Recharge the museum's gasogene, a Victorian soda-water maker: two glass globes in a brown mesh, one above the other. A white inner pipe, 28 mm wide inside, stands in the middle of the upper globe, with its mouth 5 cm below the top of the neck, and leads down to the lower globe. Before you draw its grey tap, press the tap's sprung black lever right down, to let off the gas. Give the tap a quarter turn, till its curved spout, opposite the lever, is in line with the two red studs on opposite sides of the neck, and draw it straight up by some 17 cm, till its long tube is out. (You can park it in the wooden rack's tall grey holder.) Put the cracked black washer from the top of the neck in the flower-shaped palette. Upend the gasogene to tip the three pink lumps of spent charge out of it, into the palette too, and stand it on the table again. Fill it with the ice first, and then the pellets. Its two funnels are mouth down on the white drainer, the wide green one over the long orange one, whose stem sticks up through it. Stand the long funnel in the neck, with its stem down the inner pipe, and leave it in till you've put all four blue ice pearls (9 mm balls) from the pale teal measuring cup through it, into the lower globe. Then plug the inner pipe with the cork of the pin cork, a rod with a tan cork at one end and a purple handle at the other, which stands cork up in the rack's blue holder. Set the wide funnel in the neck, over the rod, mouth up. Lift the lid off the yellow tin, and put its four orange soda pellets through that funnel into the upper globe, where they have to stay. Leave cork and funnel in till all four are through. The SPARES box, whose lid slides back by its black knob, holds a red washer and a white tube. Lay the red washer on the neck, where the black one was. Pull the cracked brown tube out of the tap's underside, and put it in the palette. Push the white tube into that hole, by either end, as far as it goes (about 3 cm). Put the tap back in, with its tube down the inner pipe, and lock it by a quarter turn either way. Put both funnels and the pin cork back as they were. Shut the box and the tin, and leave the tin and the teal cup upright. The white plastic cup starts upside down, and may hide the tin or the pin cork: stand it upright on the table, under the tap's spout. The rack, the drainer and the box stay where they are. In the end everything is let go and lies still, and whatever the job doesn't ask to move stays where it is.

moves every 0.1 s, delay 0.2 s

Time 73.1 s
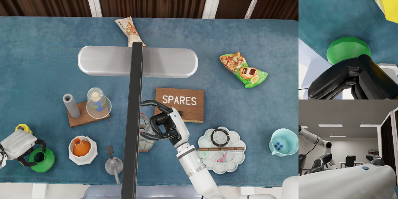C566 R495724336414449499499500600079e593722279 L405790328543587475549501587041e385692285

L501507499
L501504500
hold
hold
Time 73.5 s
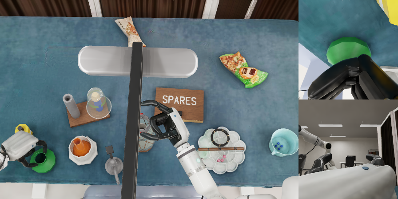C566 R495724336414449499499500600079e593722279 L405792328542587475549501587041e385694284

hold
hold
L500500500500500501521
L500500500500500501521
L500500500500500500509
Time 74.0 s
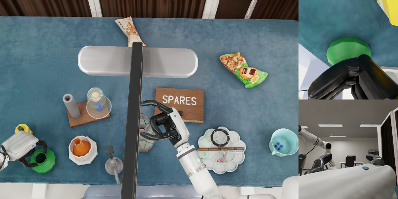C566 R495724336414449499499500600080e593722279 L405793328542587475549501587041e386695284

L500499500500500500505
hold
hold
L491484505
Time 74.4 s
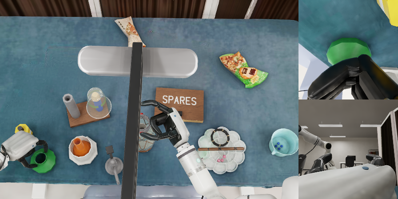C566 R495724336414449499499500600080e593722279 L405793328542587475549501587049e385694285

L483467509
L493466513499499494500
L508474512496497488500
L523486510495497487496
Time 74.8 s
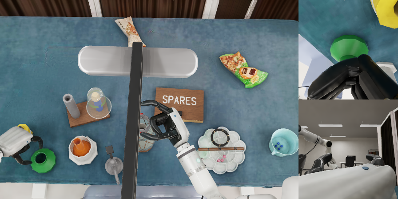C566 R495724336414449499499500600080e593722279 L402785330545586475548501588050e385689285

L532490511495497489500
L536492511495497489500
L520495507498498493500
L519494508498498493495
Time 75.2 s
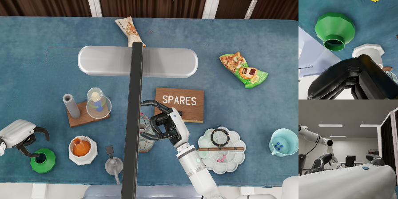C566 R495724336414449499499500600080e593722279 L412778334560574471544500590050e387687288

L525492508496497491495
L526491510496497491500
L520494508496498493500
L517497505497498494500
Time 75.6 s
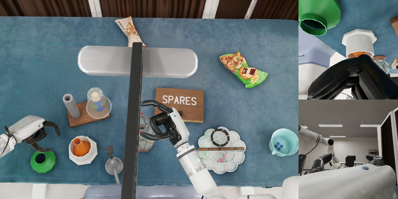C566 R495724336414449499499500600080e593722279 L421775337569566470541499591048e389687290

L515499502498498494500
L512500501497498494500
L510500501498498495500
L508501501499499497500
